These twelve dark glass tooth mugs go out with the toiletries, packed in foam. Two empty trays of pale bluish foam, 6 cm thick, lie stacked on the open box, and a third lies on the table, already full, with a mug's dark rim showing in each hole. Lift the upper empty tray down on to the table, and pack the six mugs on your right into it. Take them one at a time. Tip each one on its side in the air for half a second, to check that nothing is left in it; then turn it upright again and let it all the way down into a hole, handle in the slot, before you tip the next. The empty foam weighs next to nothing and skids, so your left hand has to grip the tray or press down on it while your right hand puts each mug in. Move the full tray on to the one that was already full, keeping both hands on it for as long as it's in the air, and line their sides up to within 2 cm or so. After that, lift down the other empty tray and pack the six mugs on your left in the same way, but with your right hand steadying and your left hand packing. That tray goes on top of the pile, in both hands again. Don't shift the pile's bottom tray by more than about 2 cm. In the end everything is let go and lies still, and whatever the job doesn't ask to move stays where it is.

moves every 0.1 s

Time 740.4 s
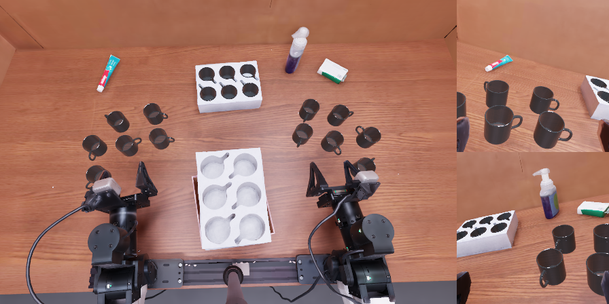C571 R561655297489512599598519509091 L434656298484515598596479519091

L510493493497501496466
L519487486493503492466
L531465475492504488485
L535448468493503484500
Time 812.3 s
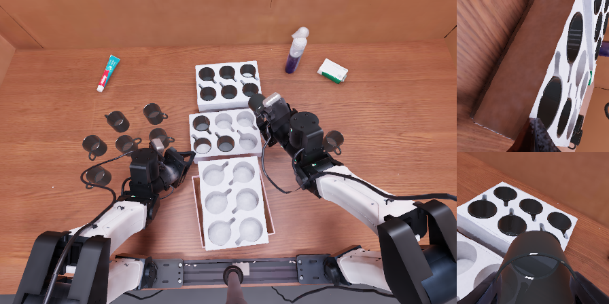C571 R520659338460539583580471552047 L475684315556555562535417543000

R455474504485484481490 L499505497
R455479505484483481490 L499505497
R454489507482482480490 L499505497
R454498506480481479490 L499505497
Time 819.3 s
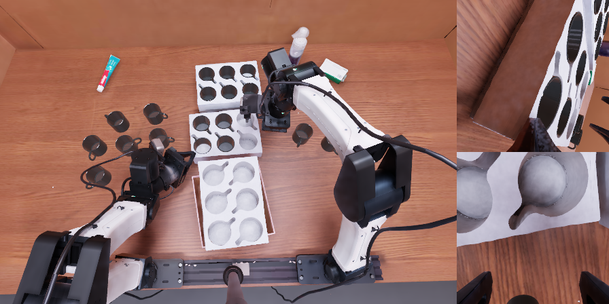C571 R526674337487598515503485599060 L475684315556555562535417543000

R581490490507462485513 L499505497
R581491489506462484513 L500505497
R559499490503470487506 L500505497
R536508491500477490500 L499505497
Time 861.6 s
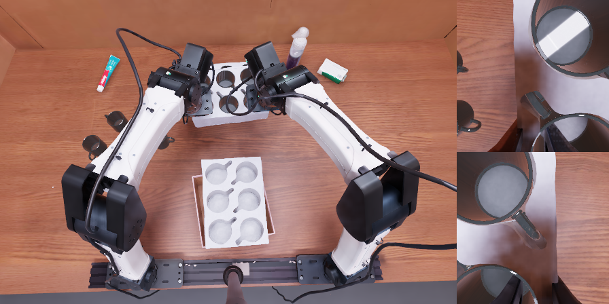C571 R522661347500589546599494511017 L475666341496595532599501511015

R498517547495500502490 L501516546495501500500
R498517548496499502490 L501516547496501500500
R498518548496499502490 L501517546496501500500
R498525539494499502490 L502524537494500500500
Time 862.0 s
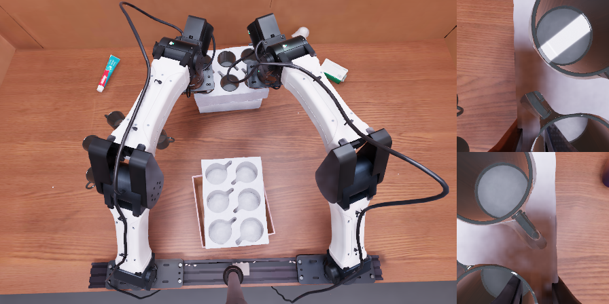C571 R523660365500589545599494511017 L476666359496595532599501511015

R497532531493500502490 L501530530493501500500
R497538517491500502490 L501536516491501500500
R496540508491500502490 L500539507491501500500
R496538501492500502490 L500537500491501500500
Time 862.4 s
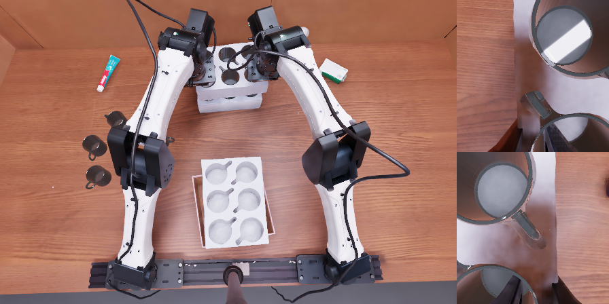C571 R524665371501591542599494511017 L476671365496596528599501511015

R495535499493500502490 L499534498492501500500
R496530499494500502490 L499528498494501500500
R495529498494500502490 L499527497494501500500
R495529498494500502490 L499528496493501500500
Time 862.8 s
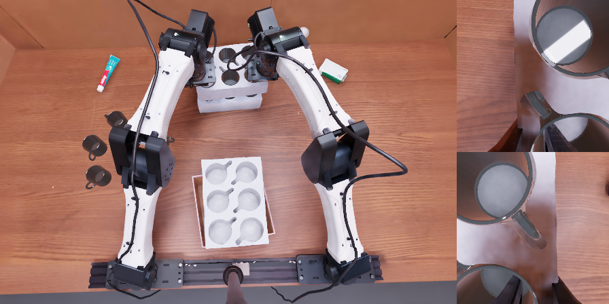C571 R524666372501591542599494511017 L476672366496596528599501511015

R495530497493500502490 L499528495493501500500
R496530497493500502490 L499528495493501500500
R495530497493500502490 L499528495493501500500
R496526497494500502490 L499525495493501500500
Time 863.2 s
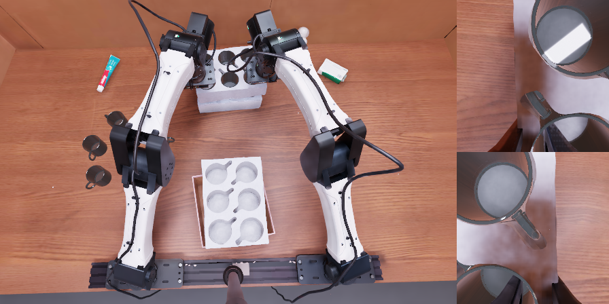C571 R523670372500592539599495512017 L476675366495597525599502511015

R497519497495500501490 L500518496495501500500
R499509497 L502509497497501500500
R499506498 L502507497
R499506498 L502507497
R500506498 L501507497
R499506498 L501507497
R499505498 L501507497
R499505498 L500506498
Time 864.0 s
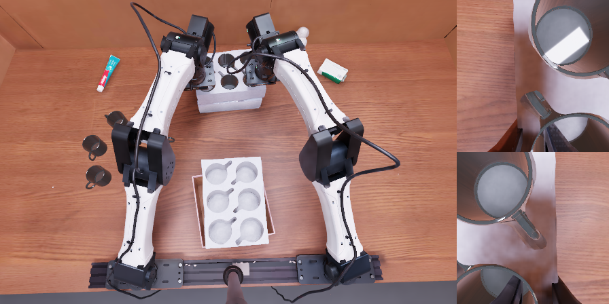C571 R523672371500593538599495512017 L476677365495597524599502511015

R500505498 L500506498
R500505499 L501506499
R499505498 L501506499
R499505499 L500506499
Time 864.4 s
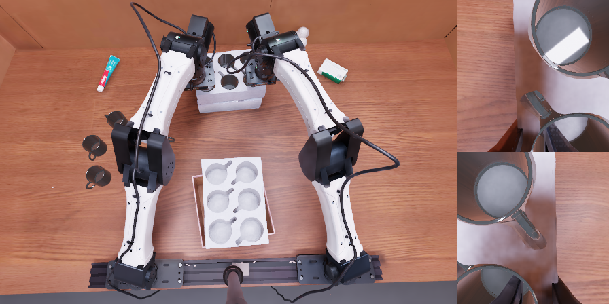C571 R523672371500593538599495512017 L476677365495597524599502511015

R500505499 L500506499
R500505499 L500506499
R499505499 L500506499
R499504499 L500506499
R500504499 L500506499
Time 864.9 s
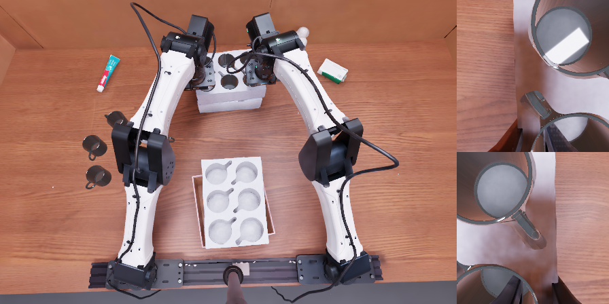C571 R523672372500593538599495512017 L476677365495597524599502511015

R500504499 L499506499
R500504499499500500525 L499506499498500500528
R500504499499500500525 L500505499499500500528
R500502499500499500516 L501504500499499500515
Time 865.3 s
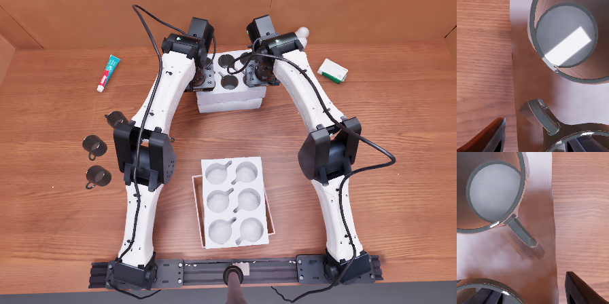C571 R523675372499593536600497509040 L475679365495597522599503510041

R499494497 L500496499
R499494496501497498500 L500496500
R500494496501497498500 L500496500
R501484494502497498500 L500487498502498499500
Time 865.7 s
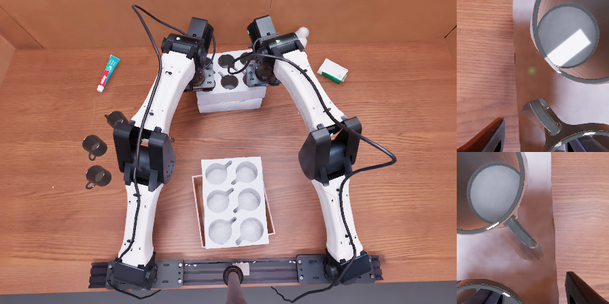C571 R523675372499593536600498509040 L475679365495597522599503510041

R501476492503497499500 L500478497504499498500
R503460487506498500500 L501463492506499498500
R504445482508500502500 L501448488509500497500
R514444467511510510500 L508442470511498496500
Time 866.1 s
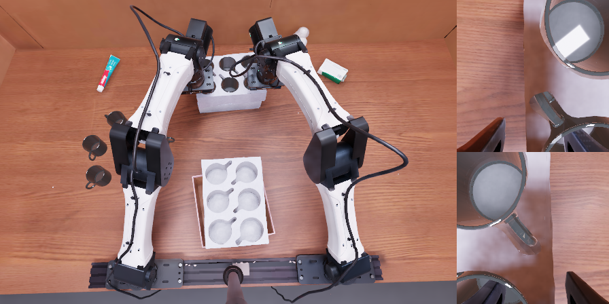C571 R524674368498593536600499508041 L475677361496598521599502511041

R522445456514521518500 L514439453513497496500
R528449442513529524500 L521442437513496495500
R534455441511534527500 L523447432513495495500
R536464441509536530500 L520456430512494495500
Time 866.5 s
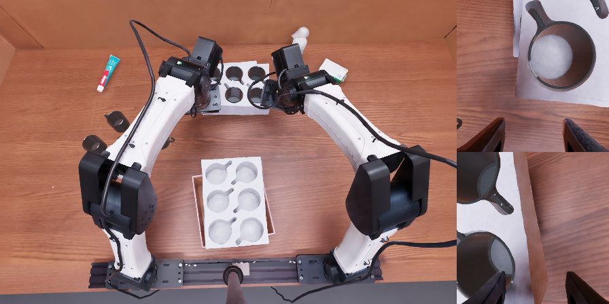C571 R530668351490589545597518486041 L481668342499597525599498510041

R538469442508537531500 L518461432512493495500
R533468445509537533460 L516463432512494495516
R529467446509536534460 L517464433513495494516
R528468447509535535484 L517464434513496493508
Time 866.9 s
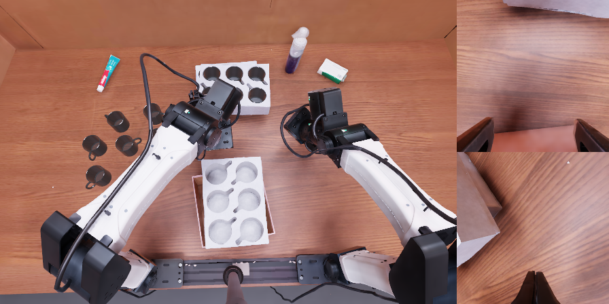C571 R544668329485584552576544451000 L488661316502596528599495509057

R529471447509534536500 L516466434512497492500
R524473456508529532500 L515468433511500491500
R518475466508523527500 L514471432510501491500
R508478483508514517500 L515472432509504490500
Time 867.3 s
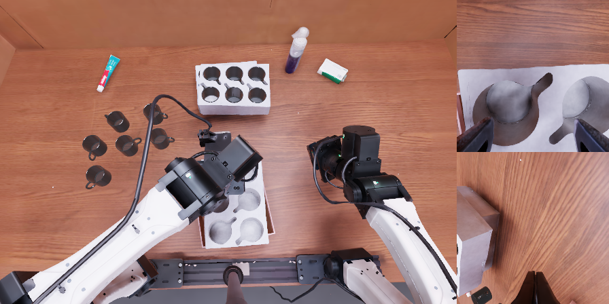C571 R554665310478576561535564432000 L496654288511594533599489500057

R502480494507507510500 L515473433508505489500
R499481501507502504500 L512483456506502493500
R501482502508501502500 L510492479504498496500
R501482502508500500500 L504496497504495498500
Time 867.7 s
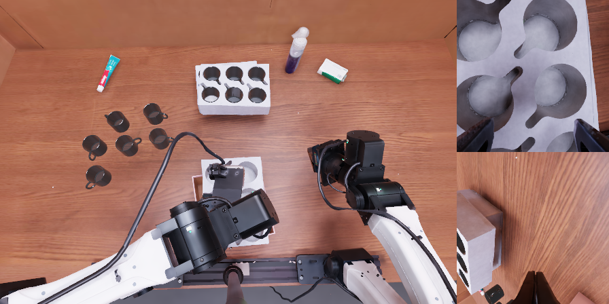C571 R553665309476575562528566430000 L501652271517593533599485492057

R502482502508500499500 L501495503504495498500
R501484502507500499500 L499491505505496497500
R501489502505500499500 L498490505505497497500
R501494502503500499500 L499490504505498497500
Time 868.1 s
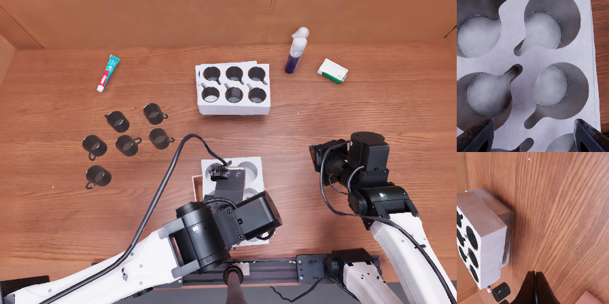C571 R553662309476572565528570434000 L501652271515593533599486494057

R501497502 L499490504505498497500
R501498501 L499490503504498497500
R501498501 L499491503504499496500
L500492502503499497500
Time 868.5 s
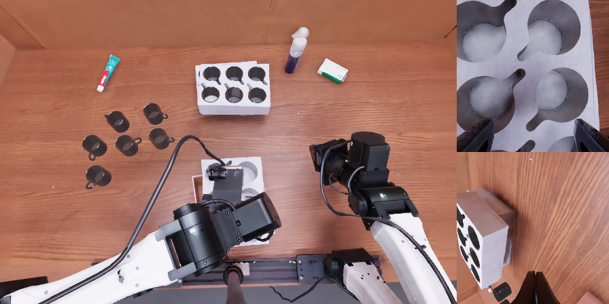C571 R553661309476571566528570434000 L501651272516592537599485495057

L501495501
hold
hold
hold
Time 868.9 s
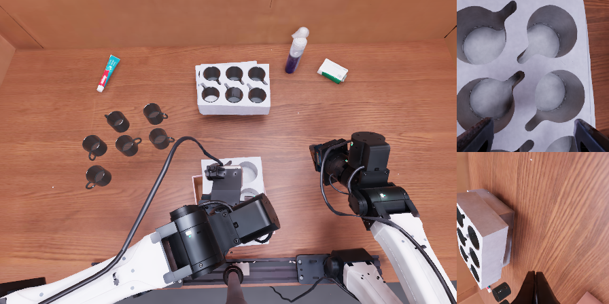C571 R553661309476571566528570434000 L501650273517591538599484495057

hold
hold
L501513504497500505500
L501526509495499510500
L501532510494498512500
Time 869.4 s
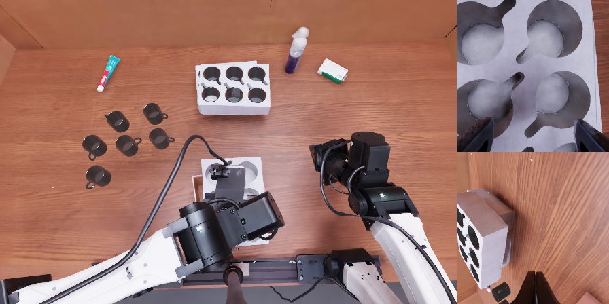C571 R553661309476571566528570434000 L502654273512593536599489496057

L499530510494498511500
L498526509495498510500
L497525509494498510500
L497519506496499507500
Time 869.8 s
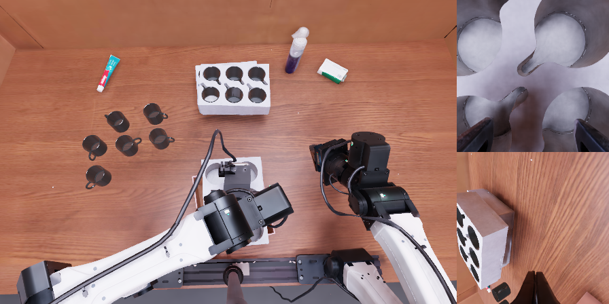C571 R553661309476571566528570434000 L501662276500595531600500499057

L498510504497499504500
L498503502
L498503502
L498503502
L498503502
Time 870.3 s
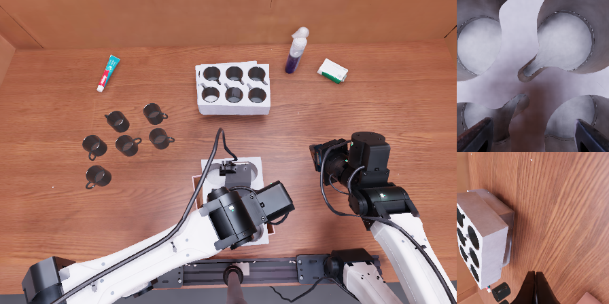C571 R553661309476571566528570435000 L501663277499595531600501500057

L499502501
hold
L500500499499501500461
L501499500499501499461
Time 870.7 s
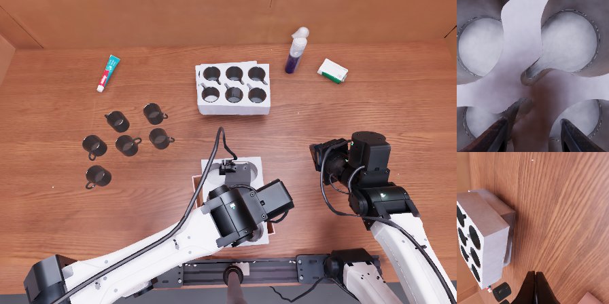C571 R553661310476571566528570435000 L501664277498595530600503500037

L501499500500500499482
L501499499500500499491
L501499499500500499491
L501499500500500499491
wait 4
L500489500
L500478500
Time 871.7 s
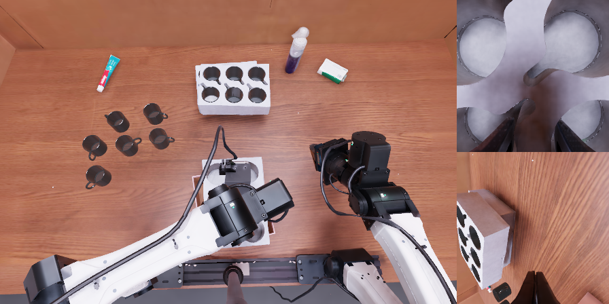C571 R554661310476571566528570435000 L501662276498596529600502499029

L502464508501505500490
L504456516502509500490
L506469532502521500490
L508488543501531502490
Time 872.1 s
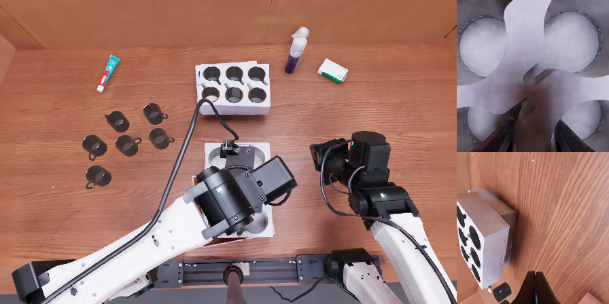C571 R554661310476571566528570435000 L502649281504595530600498494029

L508503548500540505490
L510507546500546506490
L511505544500549505490
L511504543501550504490
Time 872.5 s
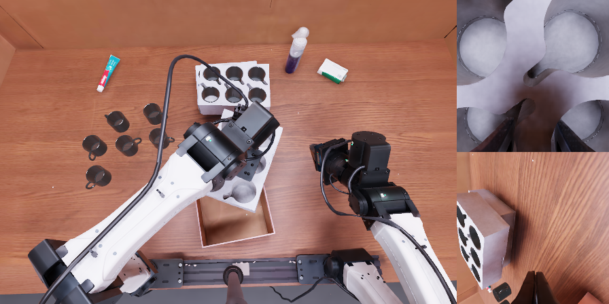C571 R554661310476571566528570435000 L504650301513595527589500455029

L512503542501550503490
L513504542501550502490
L513508540501550501490
L512513538500549500490
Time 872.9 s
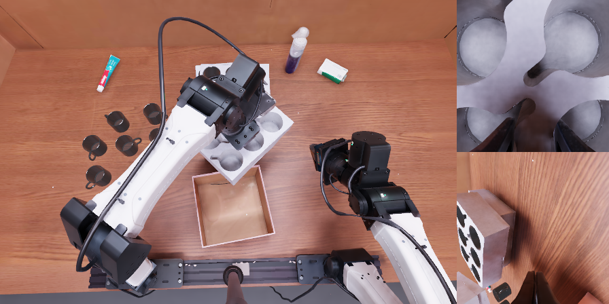C571 R554661310476571566528570435000 L506650315521595521565502424029

L510527534500549500490
L510539532501548499490
L508559521500543500490
L507572512500537499490
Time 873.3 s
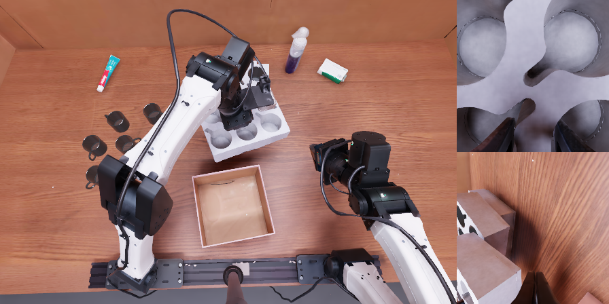C571 R554661310476571566528570435000 L507662329528595510524504403029

L505573503499526499490
L502584497496518501490
L499589493492511504490
L498594492490508506490
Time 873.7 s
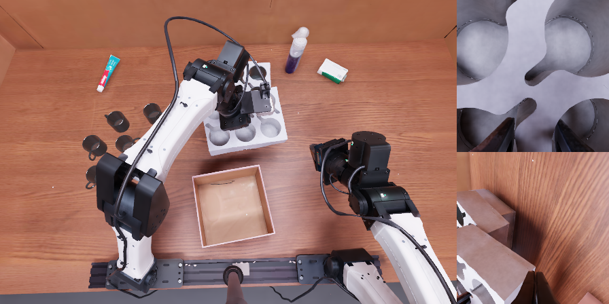C571 R554661310476571566528570435000 L509665331535593513511510401029

L500500500500500500490
L500500500500500500490
L502507504
L500509500
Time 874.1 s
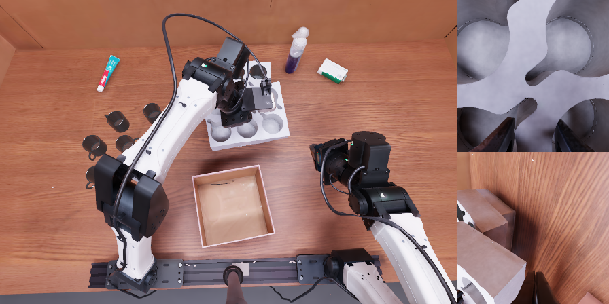C571 R554661310476571566528570435000 L509662332537592516511513401029

L498511496497500501490
L498511496497500501490
L497507491497500501490
L496503487497500501490
L492494481
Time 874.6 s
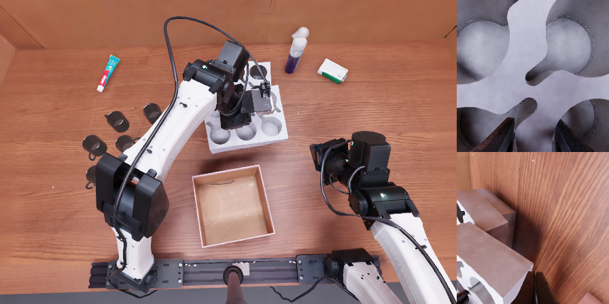C571 R554661310476571566528570435000 L509664331536592514511511401029

L490483476
L474480475499501502490
L460482479498503503490
R490504507503499501500 L447489484497503504490
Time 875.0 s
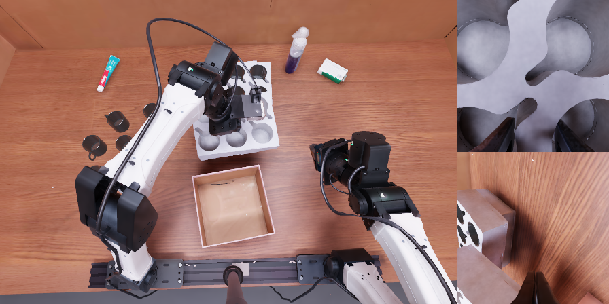C571 R554661310476571566528570435000 L502660325533594511510508401029

R480507514506497502500 L442494486496504504490
R465519522507495503500 L444496485496505503490
R456537522504494504500 L446495484496506501490
R452548521501495505500 L456494485497506500490
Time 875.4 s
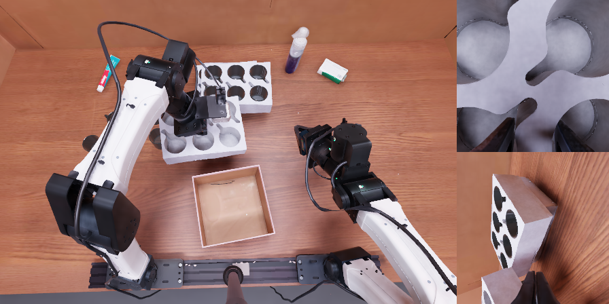C571 R544657321469555577529583452000 L481660322528596504510501401029

R454550521501497505500 L465494487498505499490
R456548521501498505500 L483495489499505498490
R460548520500499504500 L495496490500504498490
R469543518497500502500 L502496491500503497490
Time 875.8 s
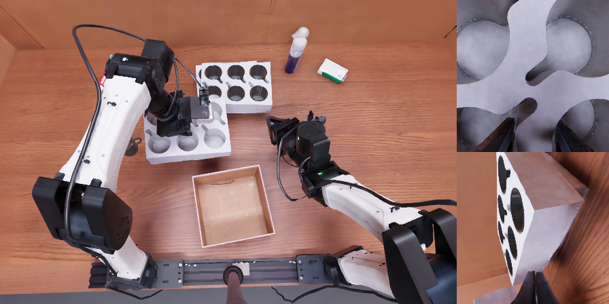C571 R526668333461544581525589463000 L471659321527596502507500400029

R475534519496501501500 L503495491500502497490
R481517521 L503495492
R484510519 L502495492
R491510509 L502496494
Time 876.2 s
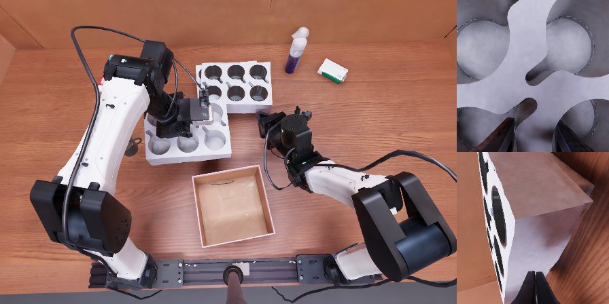C571 R521672341462545581524589462000 L472658320529596502506501400029

R494511502 L501498496
R495510498 L501500498
R495510498
R495510497
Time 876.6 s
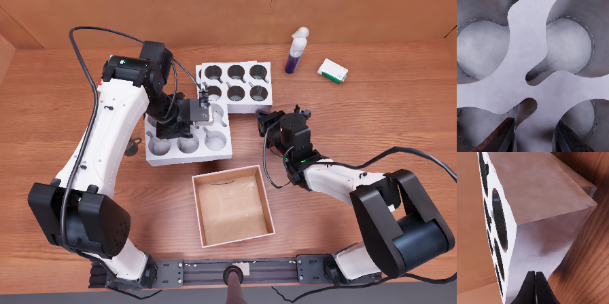C571 R521672341462544581523589462000 L472658319530595502506501400029

R495510497
R496509497
R498505498
R500503499
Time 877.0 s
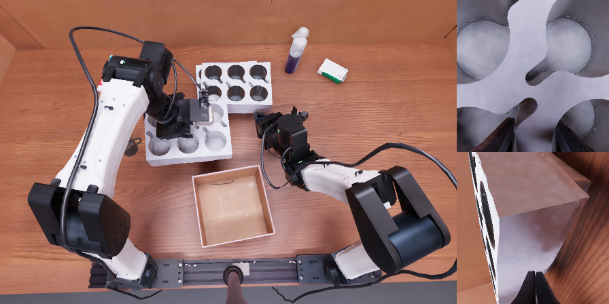C571 R520674341462546580524589461000 L472658319530595502506501400029

hold
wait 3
R498501505
R496501511
R495499515
